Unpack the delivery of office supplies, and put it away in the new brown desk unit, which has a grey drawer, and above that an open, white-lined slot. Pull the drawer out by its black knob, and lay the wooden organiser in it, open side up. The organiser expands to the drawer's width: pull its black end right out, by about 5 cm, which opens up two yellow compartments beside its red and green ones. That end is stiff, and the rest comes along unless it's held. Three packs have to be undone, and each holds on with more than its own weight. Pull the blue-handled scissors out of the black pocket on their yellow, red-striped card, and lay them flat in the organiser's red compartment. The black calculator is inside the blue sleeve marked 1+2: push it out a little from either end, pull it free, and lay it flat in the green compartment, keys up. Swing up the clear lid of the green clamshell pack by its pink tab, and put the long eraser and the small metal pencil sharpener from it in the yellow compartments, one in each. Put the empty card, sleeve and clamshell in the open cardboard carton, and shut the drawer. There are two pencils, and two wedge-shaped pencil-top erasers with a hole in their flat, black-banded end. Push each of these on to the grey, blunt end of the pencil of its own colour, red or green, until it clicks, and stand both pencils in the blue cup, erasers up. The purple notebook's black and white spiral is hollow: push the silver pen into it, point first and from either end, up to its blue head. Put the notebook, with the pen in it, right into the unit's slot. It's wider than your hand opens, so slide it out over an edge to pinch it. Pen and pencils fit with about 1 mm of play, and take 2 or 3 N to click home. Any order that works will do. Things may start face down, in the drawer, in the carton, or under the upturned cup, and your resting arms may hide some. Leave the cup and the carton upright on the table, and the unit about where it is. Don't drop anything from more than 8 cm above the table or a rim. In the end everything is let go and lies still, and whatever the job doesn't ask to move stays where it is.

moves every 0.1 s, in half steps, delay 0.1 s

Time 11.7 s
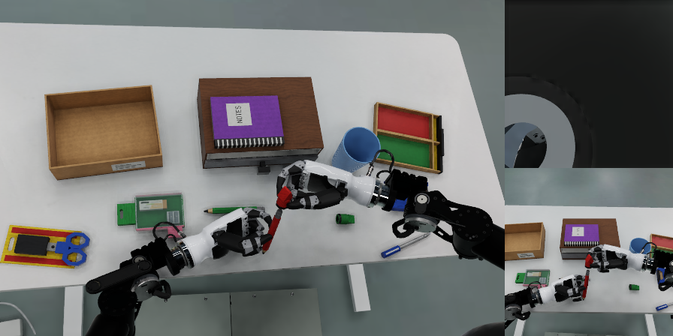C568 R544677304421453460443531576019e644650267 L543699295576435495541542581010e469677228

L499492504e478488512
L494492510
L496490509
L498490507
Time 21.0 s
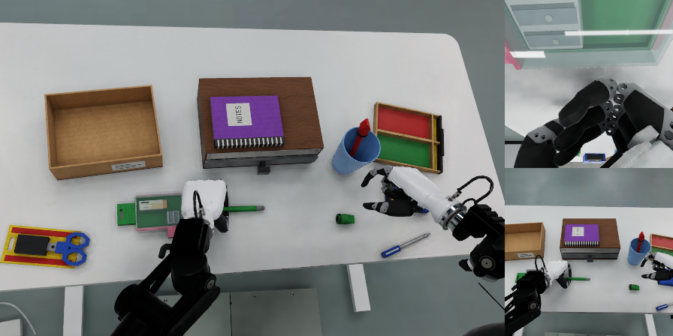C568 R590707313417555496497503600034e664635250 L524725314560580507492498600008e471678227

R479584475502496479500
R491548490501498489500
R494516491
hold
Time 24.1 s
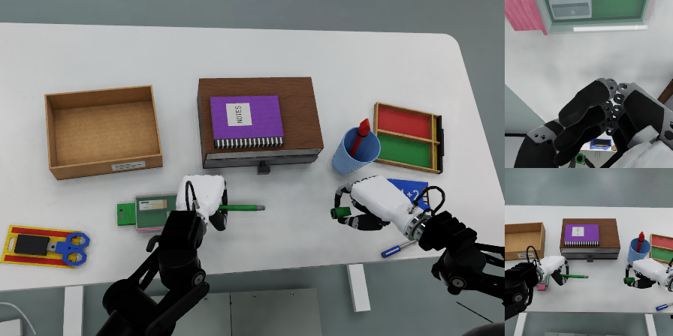C568 R573706307432571480468497595019e657636259 L517712311562578495502505600008e465674228

R394458490511468493490 L429446436464514497496
R392462486511468493490 L439456427452494490496
R391462486511468493490 L449464420441476483496e323252556
R395460489510468491490 L419468429427446483496e358248549
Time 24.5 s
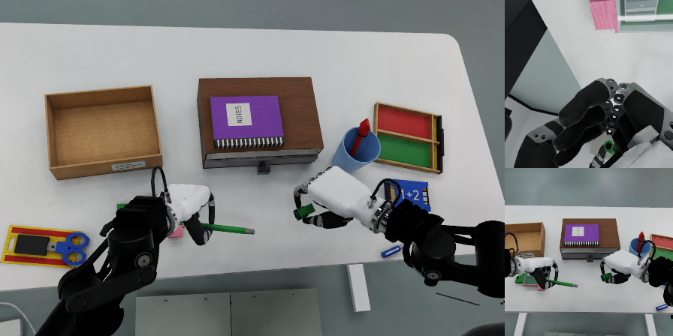C568 R550698304445577469444493583019e645636271 L515704293571562466512536592008e448655232

R395456487510468491490 L415470438416426479496e410288527
R436470493507480496490 L451478464412418472496e456348529
R477488498502494501490 L489484489414416467496e486408533
L527484524439436475496e510452551
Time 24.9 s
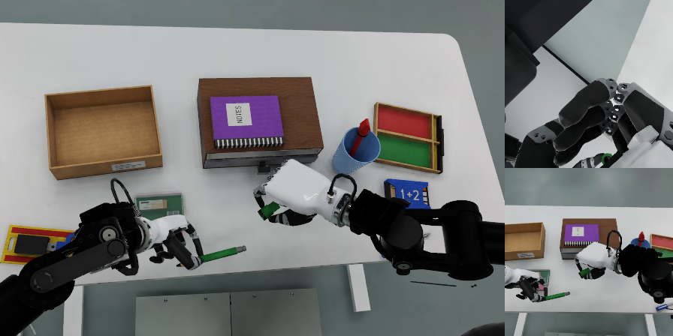C568 R539693303450580466435492576019e636635277 L512703283593529476490580559008e439634240

L551486544462460483496
L540484539492486492496
L516494514
hold
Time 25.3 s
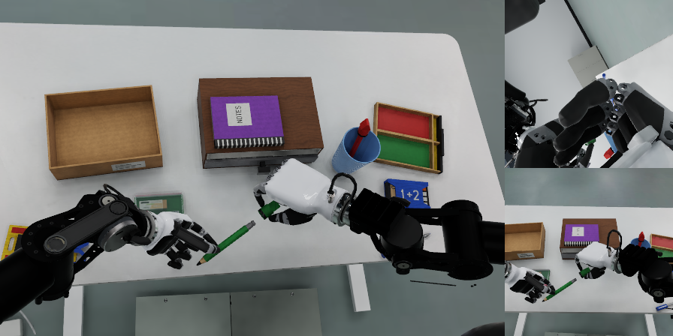C568 R539693303450580466435492576019e636635277 L517701287596522485488586549008e440631246

hold
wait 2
L503498503501502498496
L506498507503502495496
L506498509505502495496
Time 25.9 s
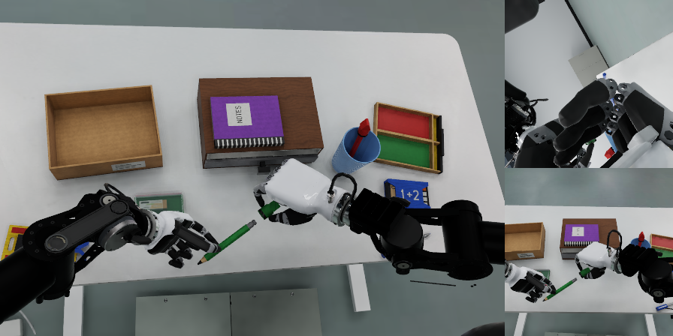C568 R539693303450580466435492576019e636635277 L518701289597521484490585551008e441630247

L506498507503502495496e504480515
L508498506e508474521
L510484520
L509492512
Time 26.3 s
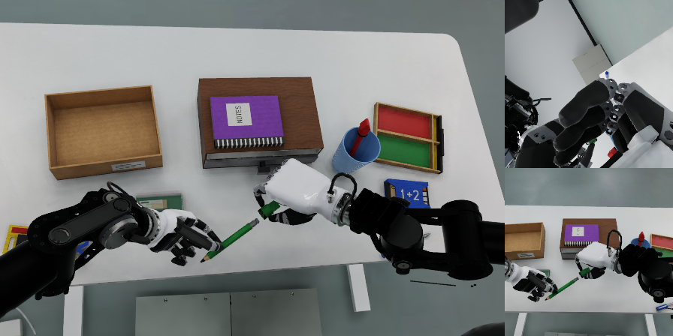C568 R539693303450580466435492576019e636635277 L519701290597519484492585552008e442628249

L508498506
L508498506e510476520
L508496506e510470522
L512484520506500500496
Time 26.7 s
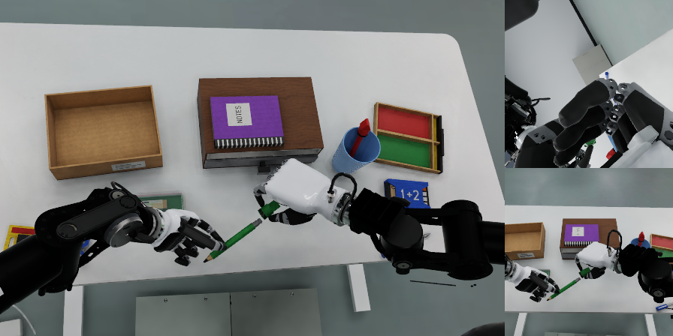C568 R539693303450580467436492576019e636635277 L521701290597520484491586551008e443626252

L512490513
R498500494 L513492509
R496500493 L500500500500500500496
R495500491 L500500500
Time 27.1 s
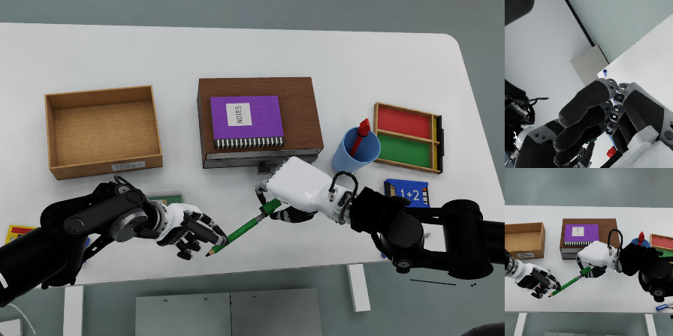C568 R540693304450580467436491576019e637635277 L521701291596521484490585551008e444625253

R495500491
R496500493
R496500495
R496500495 L502498501
R496500495 L498498501501500498496
R498500494 L494496500505500495496
R499500496 L490496501504500493496
L494498500e500484500
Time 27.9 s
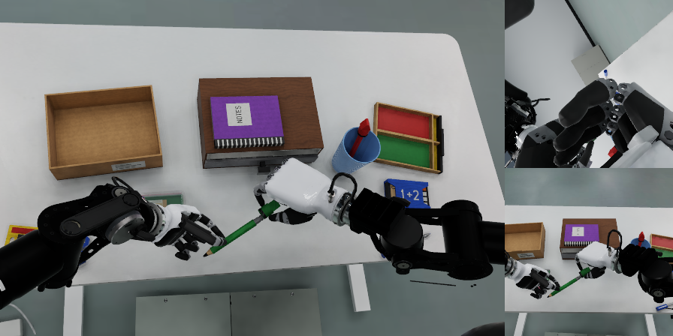C568 R539693302450580466435492576019e636635277 L520701290597519483493585553007e443624253

L499498504e505482511
L508488514
L509492510
L510496508
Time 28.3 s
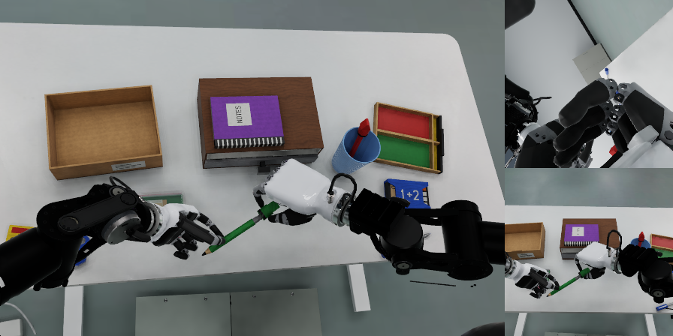C568 R539693303450580466435492576019e636635277 L520701292597519484492584553007e444622254

L512494507
L514494507e510486514
L512492507e512482515
L513490511
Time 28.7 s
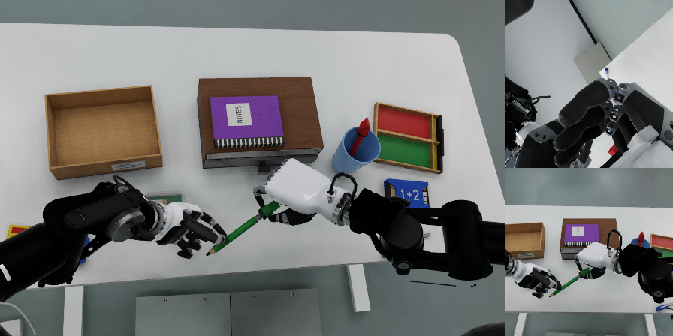C568 R539693303450580466435492576019e636635277 L522700293597519484492585553007e446622256

L511492509
L510496508
L510494508
L510494508
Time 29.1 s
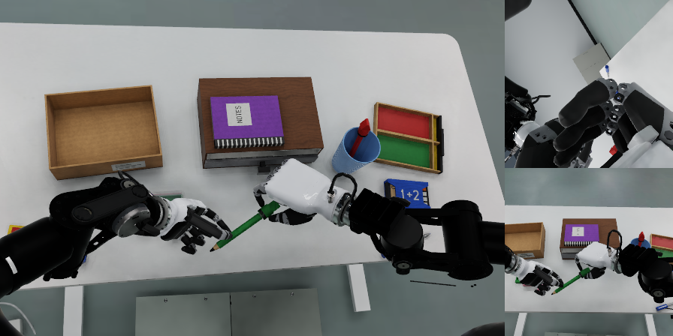C568 R539693303450580467436492576019e636635277 L523700294597519484492585553007e447620258

L513492509e512486513
L515492510e514482515
R497498497 L516488512
R497498497 L513488511
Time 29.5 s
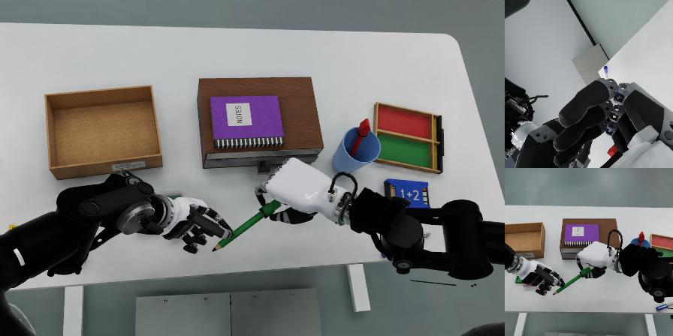C568 R540694304450580467436492577019e637635277 L524701294597520483491585552006e448619259

R494498493 L500500500500500500498
R494498491 L500500500
R494498493
R496498493 L502498501
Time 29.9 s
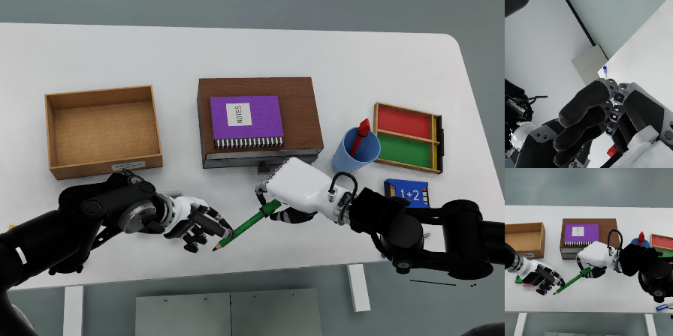C568 R540694303450580467436492576019e638633276 L524701294596520483491585552006e448619259

R496498495 L502496501
R528480497514488490490 L475492509502500499509
R562464498528476480490 L448486514
R582444527542480470490 L442484537514504513519
R585434545551484465490 L458480551527510524520
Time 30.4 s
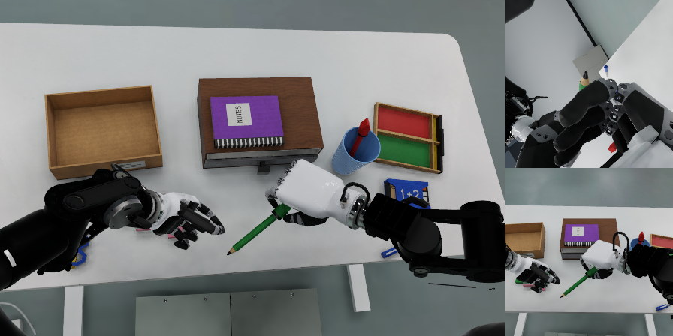C568 R551686304469593480424488563019e643624274 L516699299594527481488580558011e449616259

R578430560549490466490 L488468578532512525528
R579436563542496466490 L506464598529510523522e545464542
R577440570541502466490 L524466605527512522525e562468554
R578446572537508467490 L535464607526512520518
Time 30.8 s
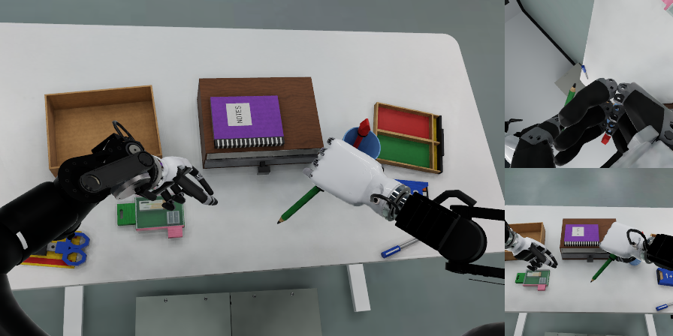C568 R568674317494599509419490558019e647613270 L516692319587547482480564574042e456611265

R576450575532512466490 L540472601524512518523
R577454577530514467490 L541476599521512517518
R580462580526516466490 L545482598522512519524
R582470579522520465490 L545486598522512521519e603504543
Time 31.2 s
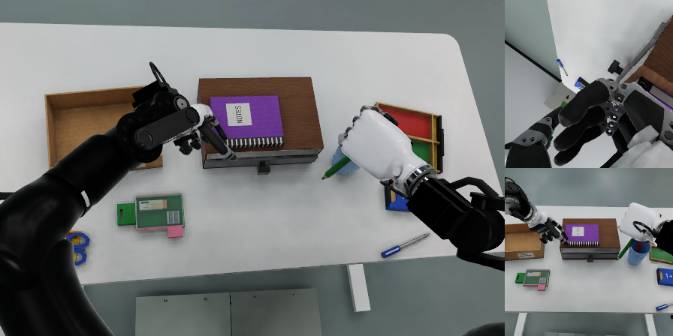C568 R582667331518595526422497563019e646608270 L521688338579559485478550584068e470611273

R584480579521524461490 L549496597525514522519e612514538
R583492577518528460490 L558498598531516523513
R546496546510516477490 L549534565527516524507
R511494516505504495490 L534566534525514522500
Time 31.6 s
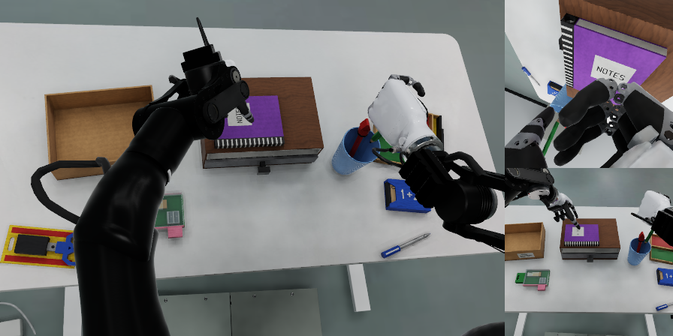C568 R596666344544584530434508575019e642606272 L528688358566575492480527594085e488615279

R501494504 L521550509511508511500
R503494503e496490499 L512518497
R503496503e496490499
R501494504
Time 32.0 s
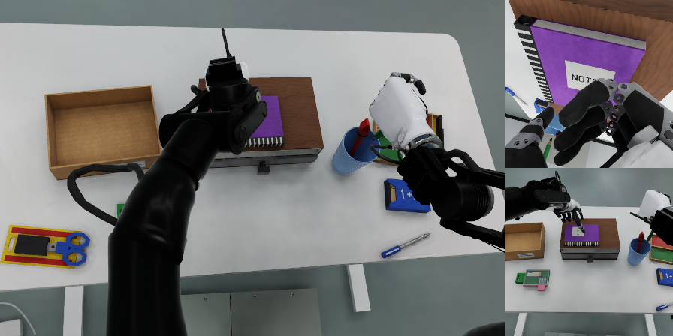C568 R596665344544584531434507575019e641606272 L531694359561579494482521596086e494619279

R501496502 L501504498
L499504498
hold
hold
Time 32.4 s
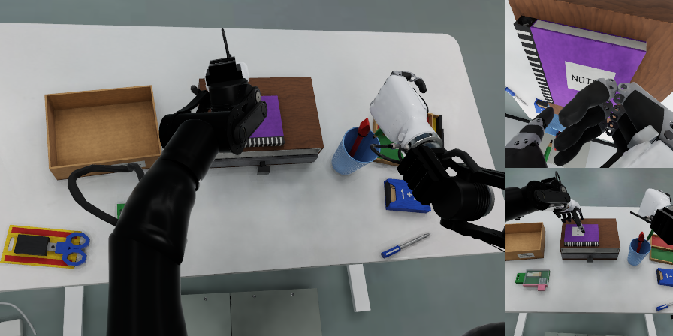C568 R597665344544584531434507575019e641605272 L531694359561579494482522596086e494620279

hold
hold
hold
R498530499 L500510500
R497560497 L501522502
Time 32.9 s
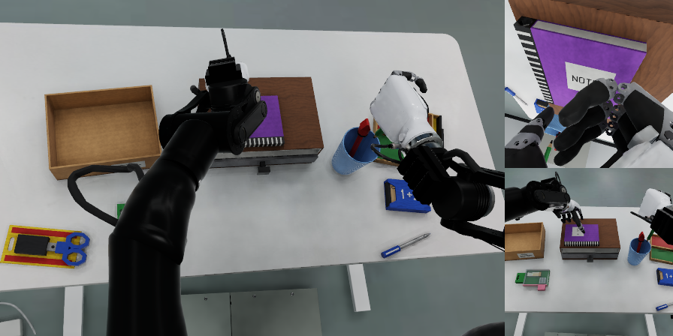C568 R596666344544584532434506575019e641607273 L531695359562578494482522596086e494620279

R500562492 L500522500
R498558494 L502518493
R497566497 L501516489
R498560494 L498512492
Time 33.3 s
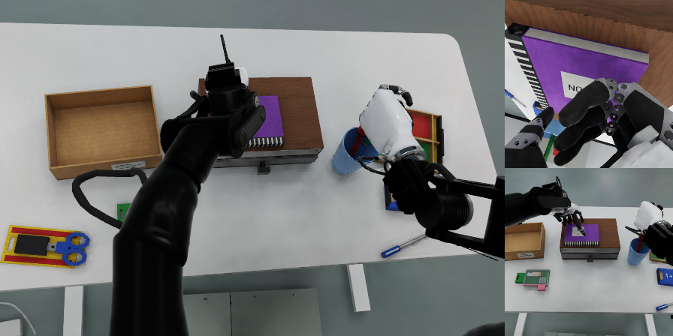C568 R596680343544584532434506575019e639614276 L532699358562578494482522596086e494622279

R498554492 L494506487
R497552497 L497500482
R498554494 L498496484
R498542494e502544501 L497494482
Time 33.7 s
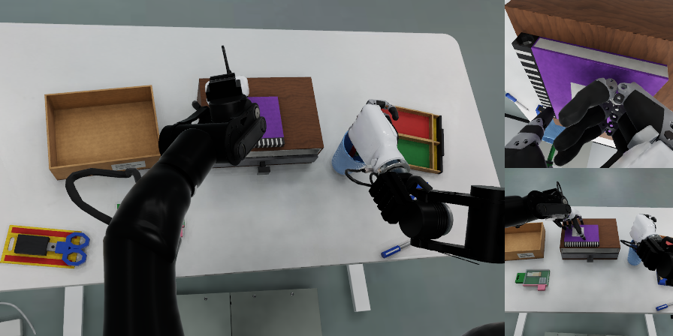C568 R595689343544584532434506575019e638621277 L532700355562579493482522596086e491620279

R499534496e506544498 L500496475
R500532494 L500496477
R501518496 L497494490
R500506500 L498494492
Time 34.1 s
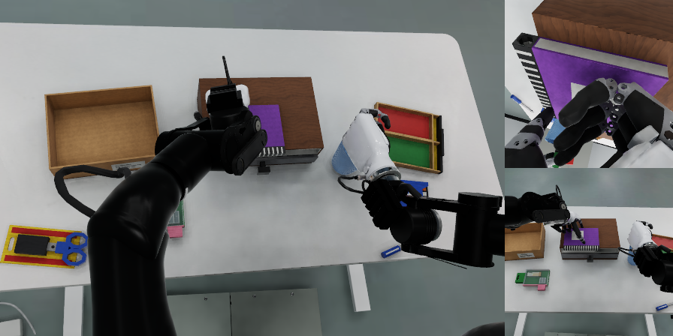C568 R595694342544584531434507575019e637626277 L532700350562579493482522596086e488617279

L499496490
L499496490
Re507514496 L500496492
Re507514496 L500496492
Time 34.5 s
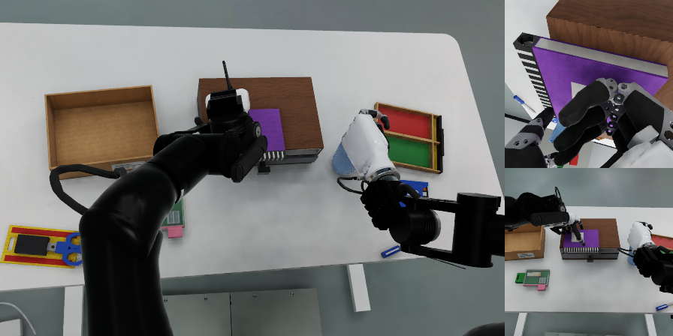C568 R594694342544584532434506575019e638627277 L532700347562579493482522596086e487615279

R503504497 L499496490
L498496494
R501498502500500500525 L498496499
R501498502500500500525 L499496502
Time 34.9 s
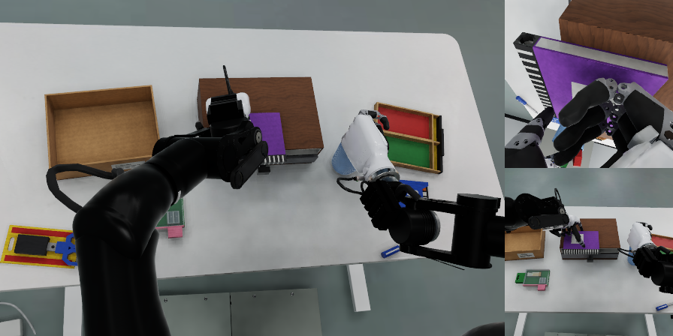C568 R595695342544584531434507575020e638628277 L532700346562578493482522596086e486614279

R501498502500500500515 L499496502
R500500500500500500505 L499496502
L499496502
hold
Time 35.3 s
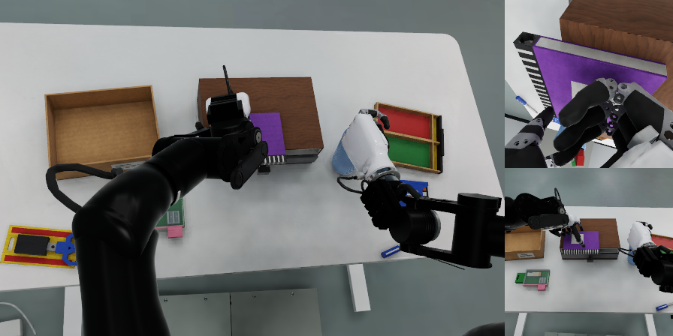C568 R595695342544584531434507575034e638628277 L532700346562579494482522596086e486614279

hold
hold
hold
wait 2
R495472495 L500472506
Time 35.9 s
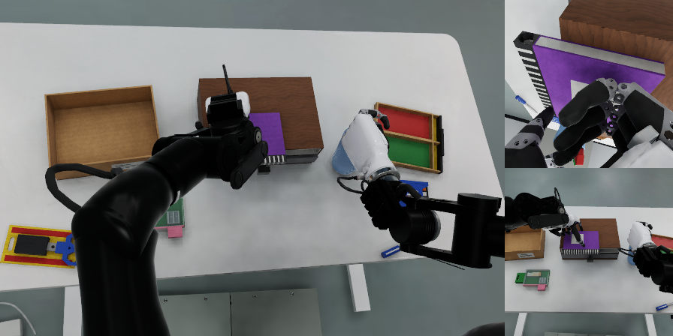C568 R595694342544584531434507575034e639627276 L532699346562579494482522596086e485613278

R489444491 L498442515
R489436474498500523500 L485410514499490482496
R497446457496500545500 L473394507498480463500
R523482434488504547496 L458392499497474451493
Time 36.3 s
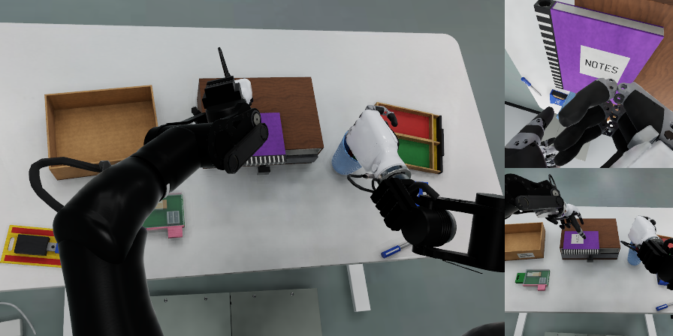C568 R592684337530591529434498575034e646624272 L531684347572569497479527594086e478607275

R539518413482506542500 L457390495495470443494
R543540407478508533500e576520419 L453400486490462434490
R542546412476510527500e562520423 L454410477488458426491
R540554412477512523500 L458442466480458427488
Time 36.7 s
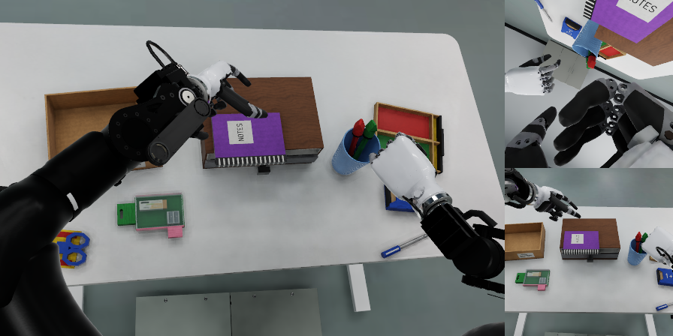C568 R599689319506599515439492579034e660624258 L526662343595526515474545586072e459604265

R541558414476512519500 L463462464476460428492
R540562417474512518500 L474490459469460430489
R538566419474514518500 L480510456463458431492
R536572426474518518495 L491542451457458439488
